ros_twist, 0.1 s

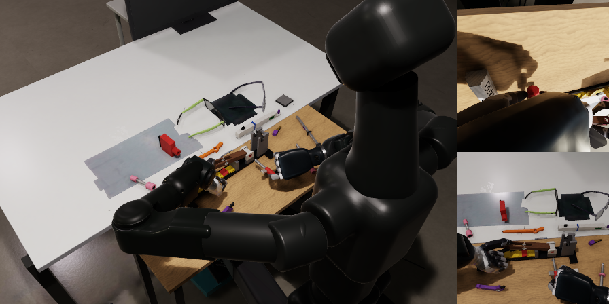R 336 -47 38, 47 28 -84, -10 96 26, 15, tips -30 89 169, -32 130 175, -33 99 117, -52 101 114, -69 103 109. L 443 96 78, 57 -79 -25, -4 28 -96, 15, tips -7 92 172, -7 131 183, 6 98 122, 25 101 123, 44 103 122. Camera -267 552 1054, 55 -39 -74, -58 -81 0

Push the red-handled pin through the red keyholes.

right_twist: {linear: {x: 0.014, y: -0.004, z: -0.017}, angular: {x: 0.01, y: 0.03, z: 0.00}}
right_gripper: {position: 0.000}
right_thumb: {thumb_x: 0.000, thumb_y: 0.000, thumb_z: 0.000}
right_index: {index_x: 0.000, index_y: 0.000, index_z: 0.000}
right_middle: {middle_x: 0.000, middle_y: 0.000, middle_z: 0.000}
right_ring: {ring_x: 0.000, ring_y: 0.000, ring_z: 0.000}
right_little: {little_x: 0.000, little_y: 0.000, little_z: 0.000}
left_twist: {linear: {x: 0.000, y: 0.000, z: 0.000}, angular: {x: 0.00, y: 0.00, z: 0.00}}
left_gripper: {position: 0.000}
left_thumb: {thumb_x: 0.000, thumb_y: 0.000, thumb_z: 0.000}
left_index: {index_x: 0.000, index_y: 0.000, index_z: 0.000}
left_middle: {middle_x: 0.000, middle_y: 0.000, middle_z: 0.000}
left_ring: {ring_x: 0.000, ring_y: 0.000, ring_z: 0.000}
left_little: {little_x: 0.000, little_y: 0.000, little_z: 0.000}
